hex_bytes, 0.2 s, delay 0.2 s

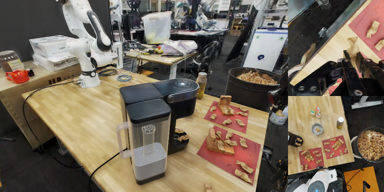R 550 359 489, 0 100 1, -100 0 -5, 16. Camera 542, -1 50 87, 100 2 0

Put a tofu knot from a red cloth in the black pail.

56470B7608018018F1FEC
